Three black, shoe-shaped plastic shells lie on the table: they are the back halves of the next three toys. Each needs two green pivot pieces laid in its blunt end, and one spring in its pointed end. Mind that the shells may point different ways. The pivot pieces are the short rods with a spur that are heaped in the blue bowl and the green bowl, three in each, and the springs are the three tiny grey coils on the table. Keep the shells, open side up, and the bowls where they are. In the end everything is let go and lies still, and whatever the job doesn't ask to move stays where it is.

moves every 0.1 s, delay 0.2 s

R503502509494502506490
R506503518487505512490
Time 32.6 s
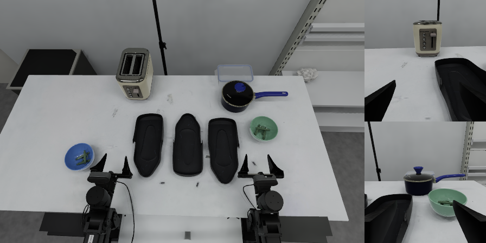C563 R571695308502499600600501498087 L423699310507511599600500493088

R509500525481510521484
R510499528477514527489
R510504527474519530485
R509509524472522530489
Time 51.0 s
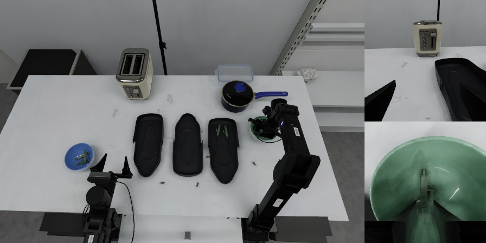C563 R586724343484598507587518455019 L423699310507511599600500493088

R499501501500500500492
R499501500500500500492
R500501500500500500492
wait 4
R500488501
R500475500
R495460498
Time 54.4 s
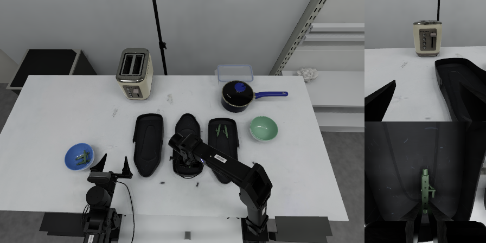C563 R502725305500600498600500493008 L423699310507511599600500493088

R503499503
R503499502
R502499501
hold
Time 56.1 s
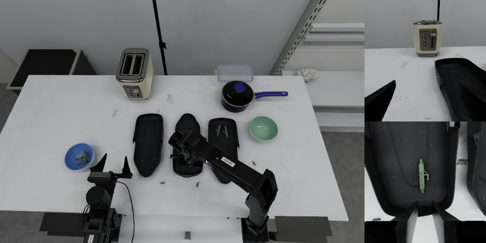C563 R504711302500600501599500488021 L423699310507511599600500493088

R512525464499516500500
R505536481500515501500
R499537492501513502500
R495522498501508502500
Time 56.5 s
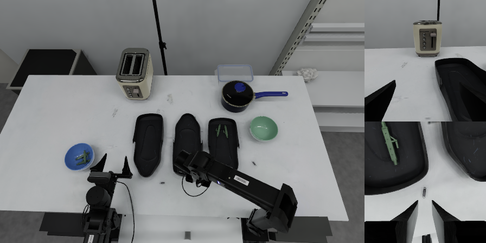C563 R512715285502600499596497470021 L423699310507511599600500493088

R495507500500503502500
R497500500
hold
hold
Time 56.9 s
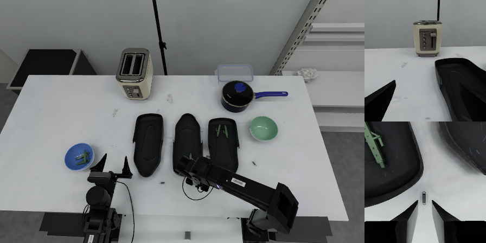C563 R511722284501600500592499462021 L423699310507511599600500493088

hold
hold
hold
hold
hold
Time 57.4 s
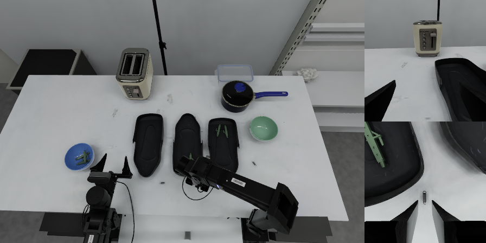C563 R511722284500600499592499462021 L423699310507511599600500493088

R500503500
R499506500
R500506500
R500507500500499499500
R500508500
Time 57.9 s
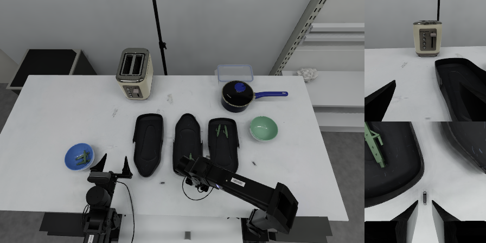C563 R511723284500600499592500462021 L423699310507511599600500493088

R500507500
R500506501
R500507501
R500506500
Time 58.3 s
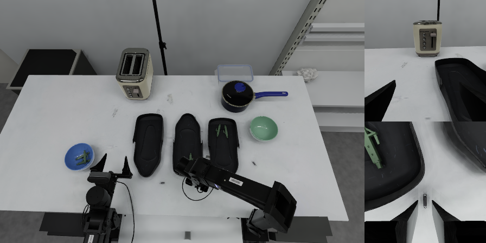C563 R511725284500600499592499462021 L423699310507511599600500493088

R500507500
R501508500
R501506500
R500500500
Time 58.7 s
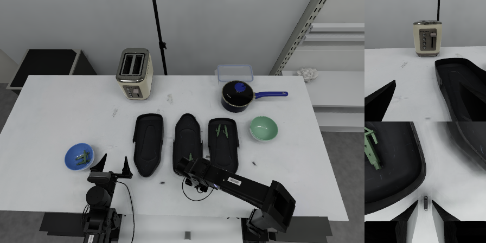C563 R510728284500600499593499462021 L423699310507511599600500493088

hold
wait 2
R500500500500500500478
R500500500500500500478
R500500500500500500491
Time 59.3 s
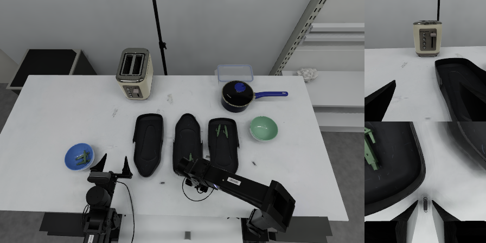C563 R511728284500600499593499462014 L423699310507511599600500493088

hold
R500494500
R500488500
R500476500
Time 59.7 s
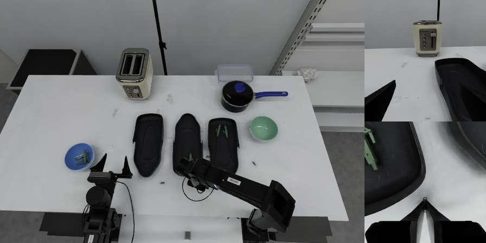C563 R510728284500600499593499462003 L423699310507511599600500493088

R501468499
R502478498
R504492497
R503500498
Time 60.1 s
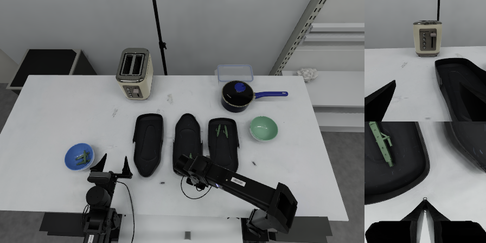C563 R509719285499600500593501462003 L423699310507511599600500493088

hold
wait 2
R510496503499494500497
R519492506498487501497
R529490510497473503497
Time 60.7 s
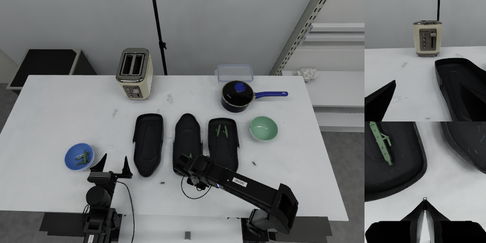C563 R510718284500600499593500463003 L423699310507511599600500493088

R532492511497461505497
R532493511497454507497
R529494510498451508497
R528495510500450509497
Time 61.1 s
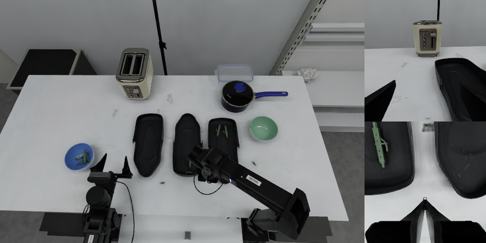C563 R521715289497600496600503495003 L423699310507511599600500493088

R528495510501450511497
R529500511502452512497
R531506512504453512497
R520519509504462511497
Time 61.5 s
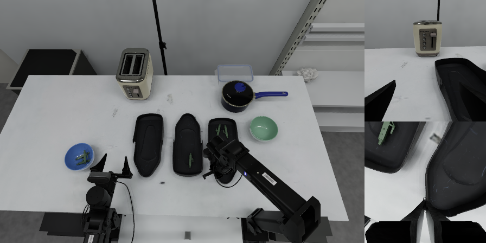C563 R533713293490599492585513550003 L423699310507511599600500493088

R509529506504471509497
R499526504503483507497
R496519504503493505497
R494509503502498504497
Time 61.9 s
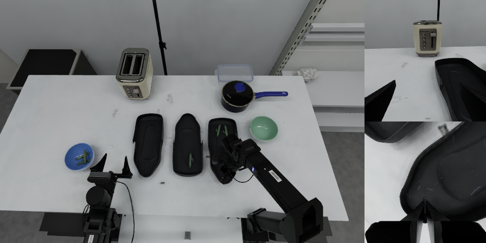C563 R542721295486598489556517581003 L423699310507511599600500493088

R495503502501499503497
R496500501500499503497
R496499500500499503497
R496499500500500503497
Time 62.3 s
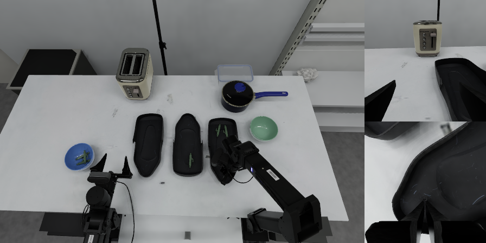C563 R542725295485598490553517583003 L423699310507511599600500493088

R496499500500500503497
R497499501
hold
hold
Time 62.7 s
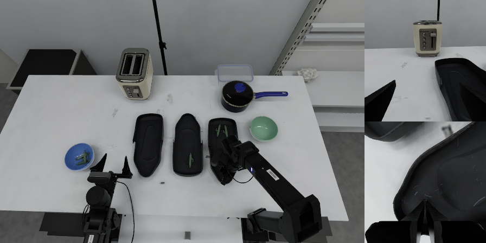C563 R541725295483598490553518583003 L423699310507511599600500493088

hold
hold
hold
R500500500500500500520
R500500500500500500520
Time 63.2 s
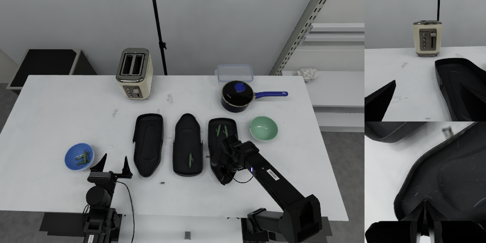C563 R541725295482598490552518583003 L423699310507511599600500493088

R500499500500500500513
hold
R500487500
R500475499
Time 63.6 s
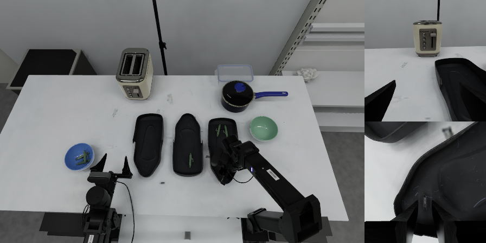C563 R541724295482598490552518583021 L423699310507511599600500493088

R508470500500503499500
R516472500500505498500
R537482507501513495500
R554492512502518491500
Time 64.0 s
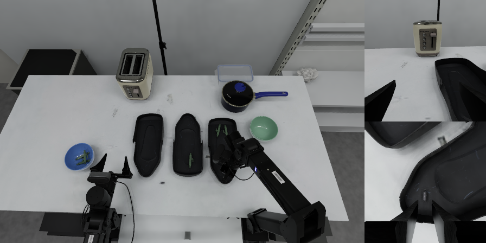C563 R542715297481598493554517582021 L423699310507511599600500493088

R565502515502520488500
R566506516502520487500
R557511514501517489500
R548515513501514491500
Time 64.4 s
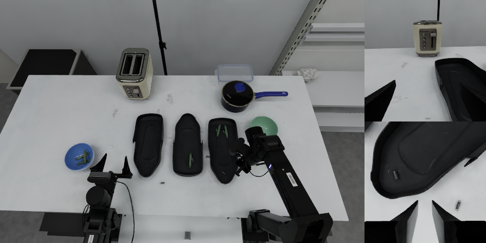C563 R562713302490599498574509567021 L423699310507511599600500493088

R528521508500508494500
R513527504500503496500
R504518501
R503506502
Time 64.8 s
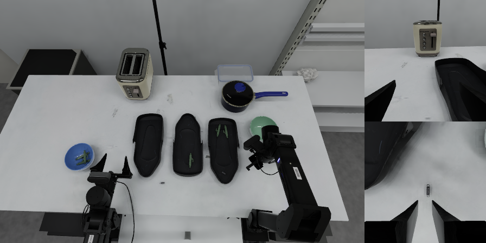C563 R577719306499600499584502554021 L423699310507511599600500493088

R503500501
R502500500
R502500500
R502501500
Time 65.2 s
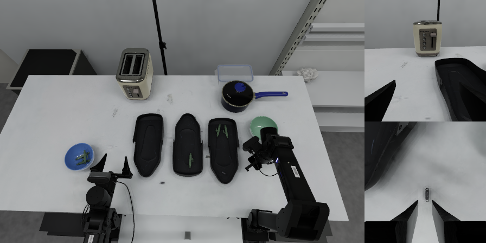C563 R577722306499600500584501554021 L423699310507511599600500493088

hold
hold
hold
hold
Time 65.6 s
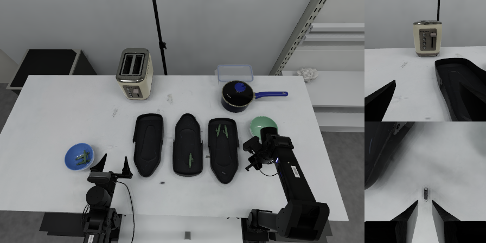C563 R577722306500600500584500554021 L423699310507511599600500493088

R500503501
R499506502
R499506502
R499505503
R499506503
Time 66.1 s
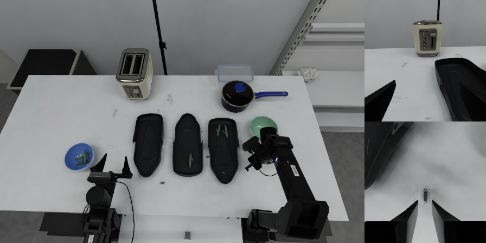C563 R577724306500600500584500554021 L423699310507511599600500493088

R499506503500501500500
R499506502
R500507501
R500505500
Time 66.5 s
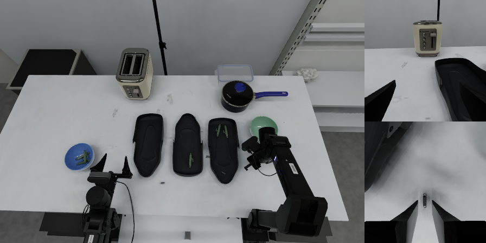C563 R577726307500600500584500554021 L423699310507511599600500493088

R500505500
R500507500
R500506500
R500506500
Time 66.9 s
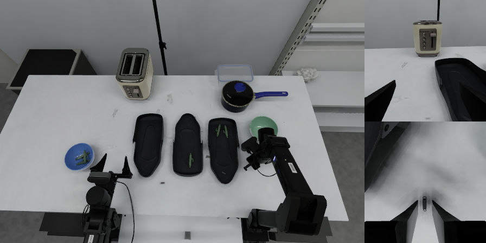C563 R577728308500600500584500554021 L423699310507511599600500493088

R500500500
hold
hold
hold
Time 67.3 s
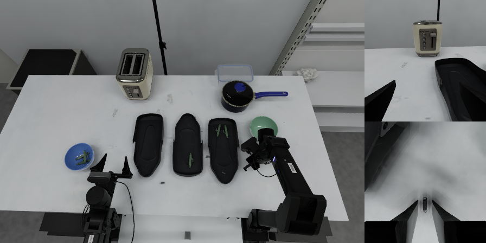C563 R577728307500600500584500554021 L423699310507511599600500493088

R500501499500500500478
R500500499500500500478
R500500500500500500491
hold
R501494500
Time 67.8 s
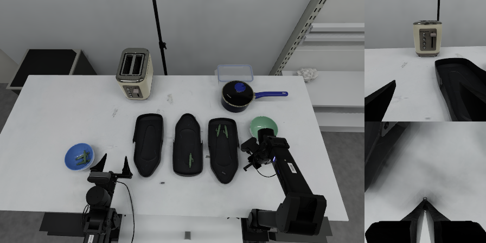C563 R577728307500600500584500554003 L423699310507511599600500493088

R501489500
R500476500
R499467499
R499477498
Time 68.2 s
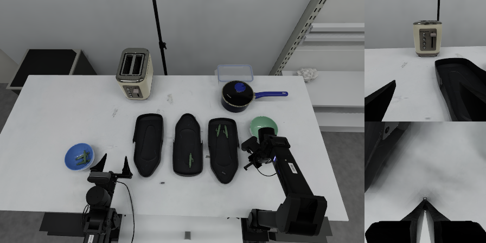C563 R577726308500600500584499554003 L423699310507511599600500493088

R499492496
R499499497
R499499499
hold
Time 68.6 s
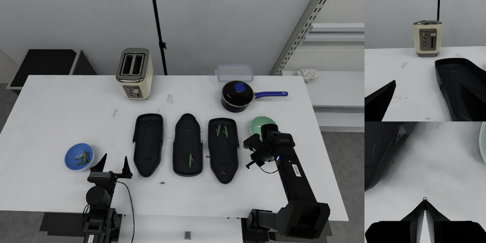C563 R577719308500600500584500554003 L423699310507511599600500493088

hold
R499485500
R499471500
R490466505500494500497
R480468509500489500497
R461480522501478500497
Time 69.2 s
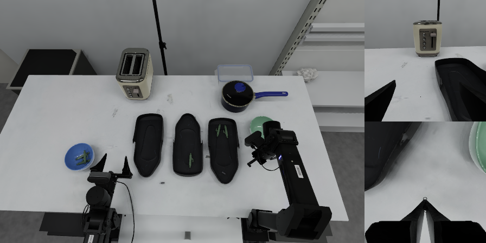C563 R577712309501600501584499555003 L423699310507511599600500493088

R449490532503470500497
R441500538505467500497
R440503541507467500497
R439505543508468500497
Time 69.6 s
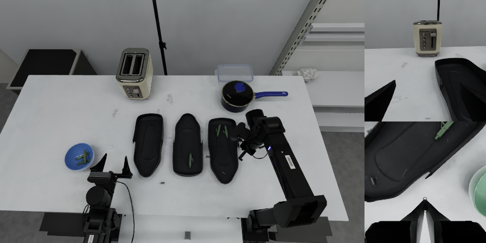C563 R561704318499600504564498577003 L423699310507511599600500493088

R440506543508469501497
R440506543508470501497
R439506543508471500497
R439508542508474500497
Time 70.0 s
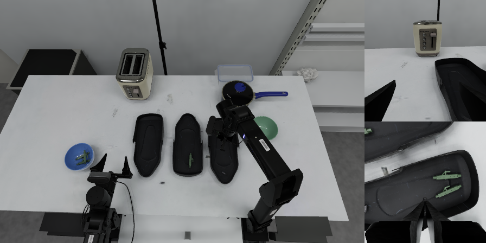C563 R537706334495599512528490595003 L423699310507511599600500493088

R440510541508476500497
R443516539506479500497
R446521536505481500497
R465531522502487499497
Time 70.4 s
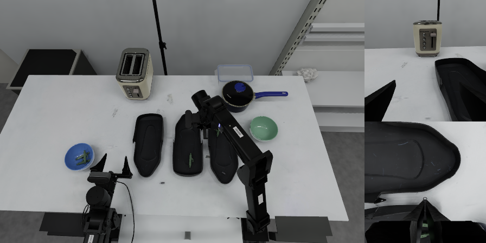C563 R513709351489597520496479598003 L423699310507511599600500493088

R482538510501492499497
R493531506501497500497
R495523505
R497510503
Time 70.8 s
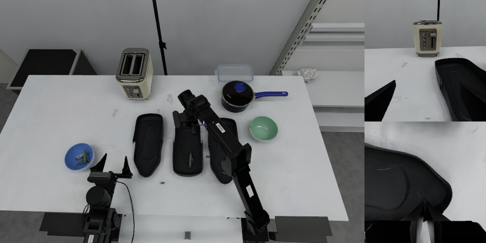C563 R501720358487597521482477596003 L423699310507511599600500493088

R498502503
R499499502
hold
hold
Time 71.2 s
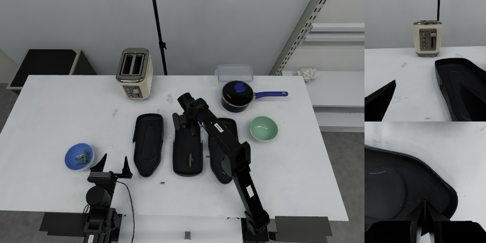C563 R500725359487597522482476595003 L423699310507511599600500493088

hold
hold
hold
R500500500500500500520 L488502501493495502487
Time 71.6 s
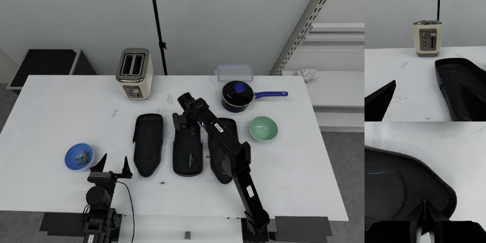C563 R500724359486597522482475595003 L423699310507511599600500493088

R500500500500500500520 L475504502485490504487
R500500500500500500513 L464500502473486505479
R500499500 L460496503466486505485
R500486500 L460500502460488503479
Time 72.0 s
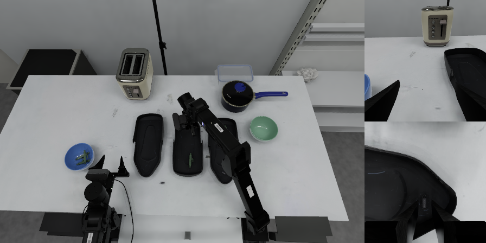C563 R500724359486597522482475595021 L417703310496527596600503503073

R500473500 L462504501457490500485
R511468490501504502500 L464504500457493496479
R523472478501509503500 L464503499456494493486
R537473471506519510500 L462503498457495489486
